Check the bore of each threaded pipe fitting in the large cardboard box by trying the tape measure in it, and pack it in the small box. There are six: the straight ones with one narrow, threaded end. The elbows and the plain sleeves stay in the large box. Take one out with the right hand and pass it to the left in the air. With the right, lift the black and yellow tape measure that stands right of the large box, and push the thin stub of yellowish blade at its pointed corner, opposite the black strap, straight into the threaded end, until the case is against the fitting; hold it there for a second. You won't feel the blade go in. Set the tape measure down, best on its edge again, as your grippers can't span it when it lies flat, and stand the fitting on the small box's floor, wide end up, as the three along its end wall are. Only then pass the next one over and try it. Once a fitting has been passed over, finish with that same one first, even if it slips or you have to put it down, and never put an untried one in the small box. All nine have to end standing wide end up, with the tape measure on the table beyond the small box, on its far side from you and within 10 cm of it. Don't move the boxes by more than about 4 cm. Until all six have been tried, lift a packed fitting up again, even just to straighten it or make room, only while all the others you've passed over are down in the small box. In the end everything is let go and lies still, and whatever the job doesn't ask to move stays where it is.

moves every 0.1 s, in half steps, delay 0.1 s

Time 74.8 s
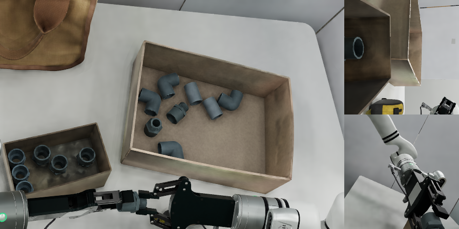C561 R539681294401512506500451587019e625642245 L534679294596519521519402502039e466635234

L504502499498502500462
L502500498500500500474
L501500496500500500477
L501500496498500500477
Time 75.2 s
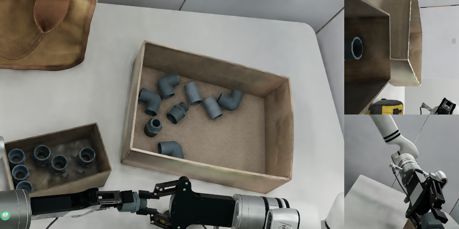C561 R539681294401512506499450587019e625641245 L534680295596519521519402502024e466635234

L503500496498502500477
R500500500500500500519
R500500500500500500519
R500500500500500500516
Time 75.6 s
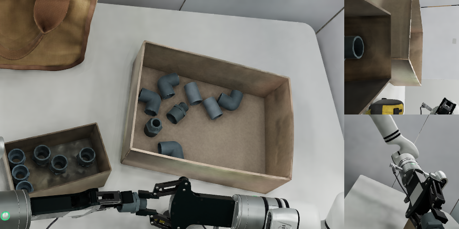C561 R539681294401512506499451587027e625641245 L534680294596519521519402503024e466635234

hold
hold
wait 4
R514502500
R528502500
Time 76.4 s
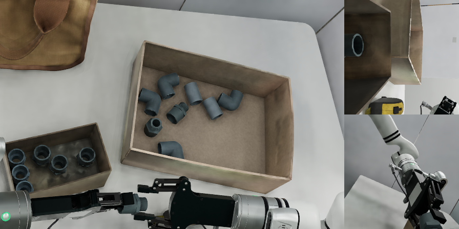C561 R539681294401512506499451587037e626641246 L535680294596519520519402503024e466635234

R548502502499500496500
R562502506497502492500
R565508509491504477515
R559512508487504462515e572470473 Le488496498
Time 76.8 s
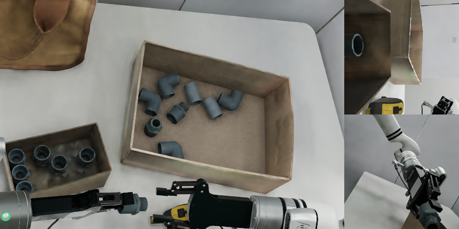C561 R548682294402517505497453588039e631639245 L535680294596519520519402503024e466635235

R556520506485504449510e579458482 Le488494498
R557524508481504443500 L495500505
R557522510484504439500
R555520511486504440500
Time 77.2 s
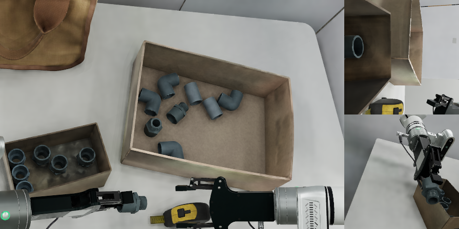C561 R557685294414551503486471595052e645631244 L534680294596520521519402503024e465634235

R555520511488506440500
R555518511488506440500
R551514513490504442500
R547512512491504444500
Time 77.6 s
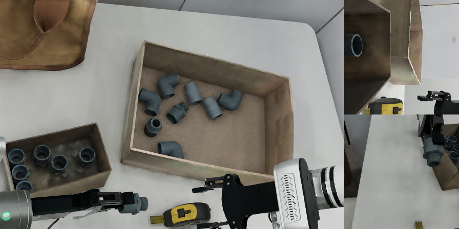C561 R566689295438579499484489598052e652622256 L535680294596519520519402503024e465634235

R533506510495502459500e465486568
R521502509498502473500e468496544
R506502503498502488500
hold
